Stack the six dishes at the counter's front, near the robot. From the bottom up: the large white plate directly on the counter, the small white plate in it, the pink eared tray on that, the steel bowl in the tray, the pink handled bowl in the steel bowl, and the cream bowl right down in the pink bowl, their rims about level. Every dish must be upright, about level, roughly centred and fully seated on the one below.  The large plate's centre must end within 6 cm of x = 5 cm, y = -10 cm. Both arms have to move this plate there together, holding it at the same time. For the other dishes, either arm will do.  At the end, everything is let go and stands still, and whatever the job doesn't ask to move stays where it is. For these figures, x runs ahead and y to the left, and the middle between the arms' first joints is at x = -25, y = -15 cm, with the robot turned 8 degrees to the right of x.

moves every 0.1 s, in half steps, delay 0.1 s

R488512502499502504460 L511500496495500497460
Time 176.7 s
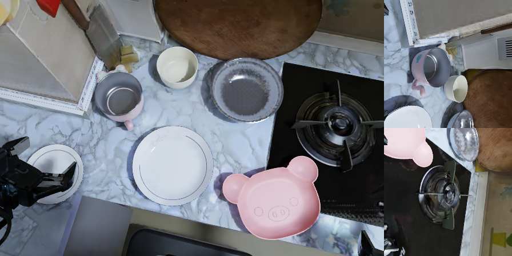C571 R595660254497559580600500504107e561630137 L432657292536555575589503455107e412630170

R478522502495504507460 L521500494491500494460
R448542504489508518460e504500501 L542508494481500485460e477526543
R422554506486512525460e501508506 L556520496472500479460e478548569
R399554503483510530460 L558540504465500476460
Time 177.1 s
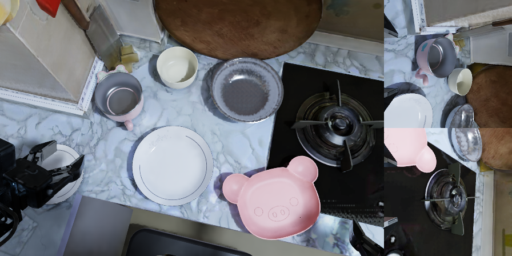C571 R583669254494566575599513496047e557633140 L442662289543564563589482457046e412637180

R385546503484512534471 L557554514464498472471
R377530509484516535486 L557562522464498468487e527568601
R372518510484516535500e448532536 L553568525464498468500e513546593
R372502514486516535500e491516520 L537568526460498469500
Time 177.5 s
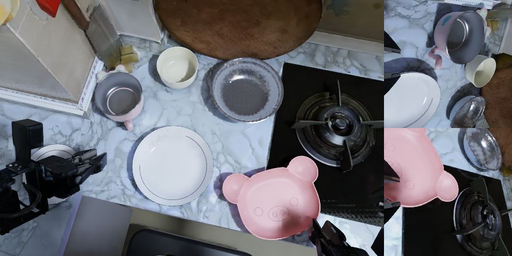C571 R562675255486572568593533484026e550638145 L451674291555569548584456466025e412647196

R381508504482514534500 L535562524455500466500
R377506505480514534500 L524542520458498469500e458496581
R374498509480516536500e490510512 L523524512461498475500
R374496513481516538500e492508512 L517512505472500483500
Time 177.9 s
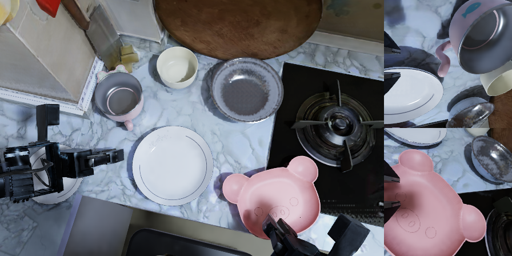C571 R538676256477576560580550466026e547641148 L458682294570566528571431485025e407648210

R372498514481514538500 L515502503484500489500e457476520
R375502519479516542500 L506498501493500495500e452470503
R380504524478518545500e495518525 L500508490
R404520522477516541500e505520526 L501506494
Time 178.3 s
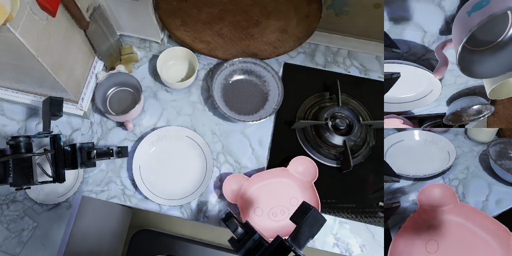C571 R515677260463576553556564448026e544643152 L460682294573564523567427489025e401645214

R422532521481512538500 Le469476496
R456534514484510525500 Le458468496
R477524510491508516500e523512512 L498506490
R491512506497504507500e528508507 L501502496
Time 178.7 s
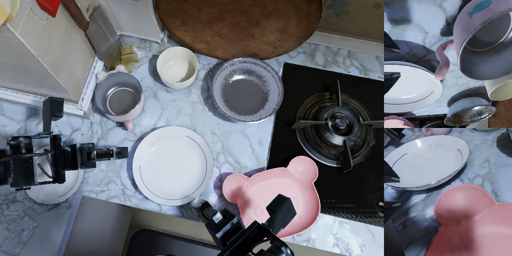C571 R504682263452573548538567436026e544645155 L460683294573564523567427489025e397642214

R496506499 Le484486499
Le482484499
hold
hold
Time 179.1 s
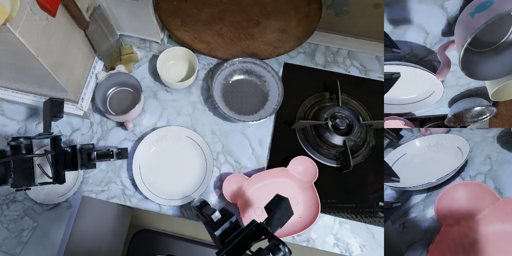C571 R504683263451573548538567436026e547646156 L460683294573564523567427489025e396641214

hold
hold
hold
hold
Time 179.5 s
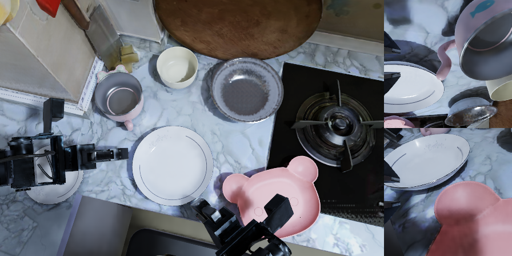C571 R504683263451573548538567437026e547646156 L460683294573564523567427489025e396641214

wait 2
R494508511 L512510498
R486516521 L522520496
R481524530e527522534 L533524494e504502497
R480526532e538524540 L538526497e502502500
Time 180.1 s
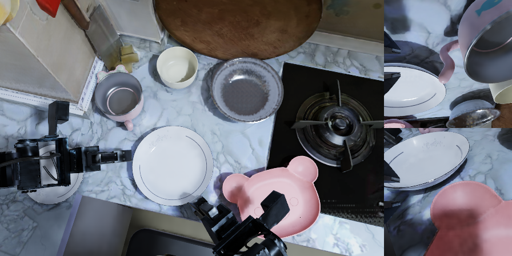C571 R502686267452573548537567436026e548648159 L463686294573564524567427490025e397641213

R486522521 L527524491
R488512514 L519514494
R495506507e521508514 L510504500
R496500503e522506508 L504500501
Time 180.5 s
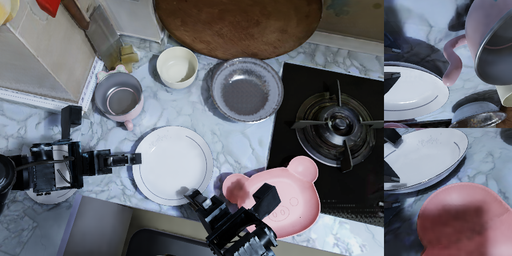C571 R500689270452573548538567436026e552650163 L467690293573564523567427489025e397642213

hold
hold
hold
hold
R500500500498500502475 L500500502500500500475
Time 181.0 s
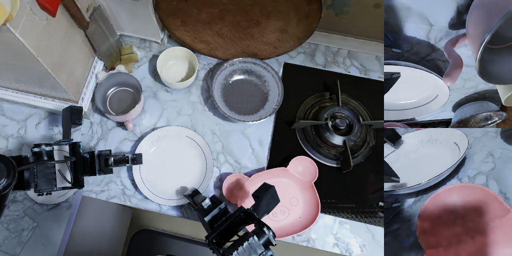C571 R499689270451573548538567436020e554651164 L467690293573564523567427489020e397642213

R500500500498500502475 L500500502500500500475
R504502501500500500486 L500500502500500500486
R504500501 L502498500500500500495
L502498500500500500494
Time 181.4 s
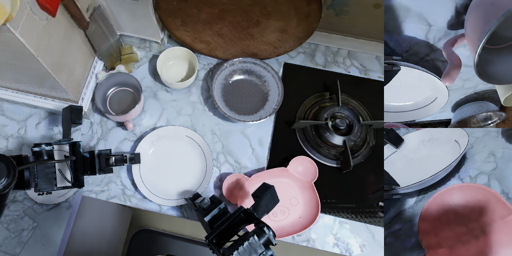C571 R499689270451573547538567436005e554651164 L467690293573564523568427489006e397642213

L502500500500500500494
R504496499 L501494496
R503490495 L503488493
R502490479e539494489 L500490478
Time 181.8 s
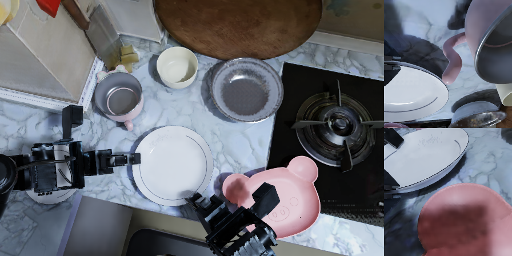C571 R499688269450573547538567436005e556650163 L467689293573565523568427489006e397642212

R502494465e551488480 L499494464
R499500462 L499502460
R500504465 L498506466
R500506480e529492493 L500508480
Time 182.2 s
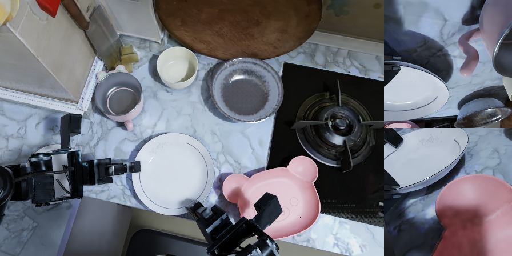C571 R500688263451573548538567437005e562648160 L468688286573564523567427489007e397641207

R500508490e533498504 L500510490
R500504498 L500506498e494494499
Le492494499
hold
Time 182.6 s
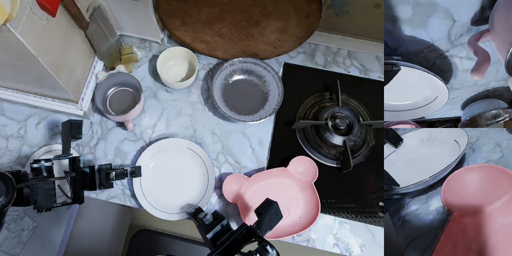C571 R500689262451573548538567436005e565648159 L468689285573564523567427489007e397641205

hold
hold
R500496498500500500518 L494498499500500500516
R503492495500500500518 L492494501500500500516
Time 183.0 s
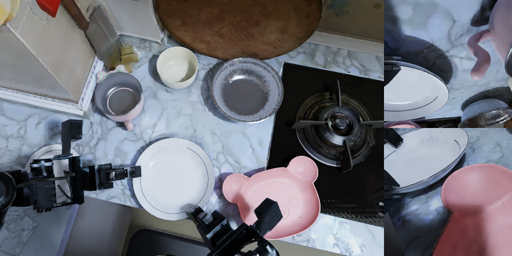C571 R500689262451573548538568436012e566647159 L468689285573564523567427489013e396640205

R507486484500498500514 L486488503500500500512
R512484475e526486485 L480484502
R527472469e537478479 L468476502
R538462464 L460470501
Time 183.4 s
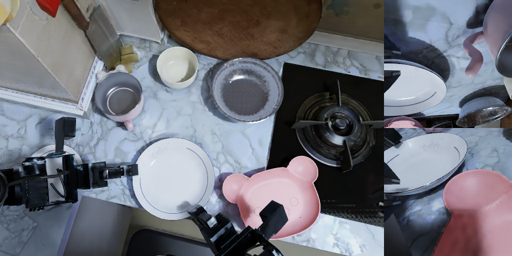C571 R503684259450572548538568437021e571645157 L464685285574563523566426490020e394637204

R580460473498496488500 L430470486498490498500
R613464483496492480500 L407472470497478494500
R631470494500488476500 L394486457494468491500
R638480497499488474500 L393492449494462487500e512450392
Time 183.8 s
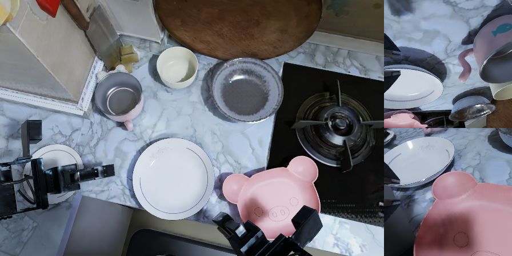C571 R522676255455577545546563438021e586637155 L449679282574559532563422499020e393631194

R640490496500488476500e594434505 L391502447492462487500e516446399
R640496496498488476500e584426501 L388508444492464489500
R644504496497490474500 L388514445492462487500
R644510496497490474500 L389518447492462487500
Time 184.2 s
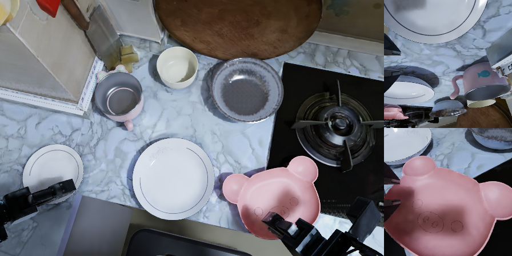C571 R552674256464584541562554443021e604623157 L424679271569552550550415519020e397622176

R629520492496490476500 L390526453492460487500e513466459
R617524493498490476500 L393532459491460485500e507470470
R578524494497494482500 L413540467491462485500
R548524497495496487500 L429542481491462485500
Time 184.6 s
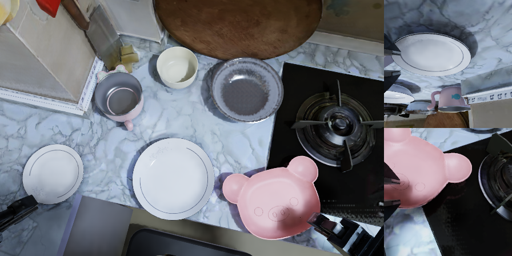C571 R571677255474589538571545446021e611615157 L406684264560549564536413533020e400619171

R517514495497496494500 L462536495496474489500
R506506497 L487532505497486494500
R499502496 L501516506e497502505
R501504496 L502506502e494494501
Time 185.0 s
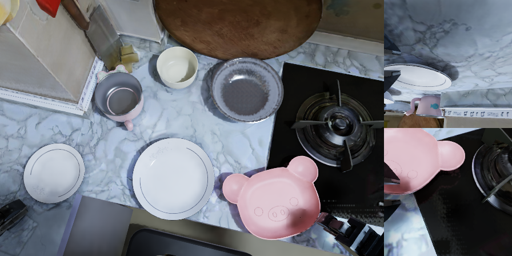C571 R573679255475589537573543446021e613614158 L401689265553547571526412539020e401621170

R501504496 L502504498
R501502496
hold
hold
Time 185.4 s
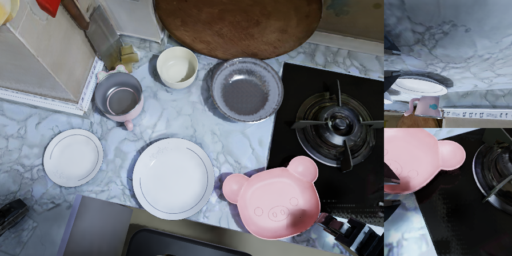C571 R573679255475590537573542446021e613614158 L401689264553547570526412539020e401620170

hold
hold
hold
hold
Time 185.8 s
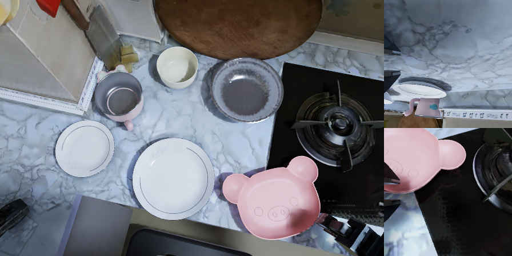C571 R573679255475590537573542446021e613613158 L401689264554547570526412539020e401620170

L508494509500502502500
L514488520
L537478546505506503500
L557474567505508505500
